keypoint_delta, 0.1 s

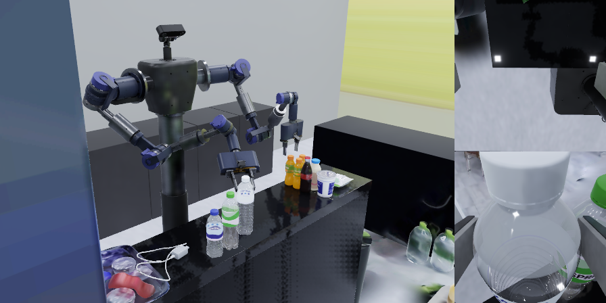R 67 650 1381, 18 44 -88, -98 0 -20, 60. L 354 767 2107, 0 100 2, -74 1 -67, 90. Camera 875, 0 34 94, 100 0 0

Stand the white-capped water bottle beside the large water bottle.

R500500500460500492539500508 L500500500503500503497500497
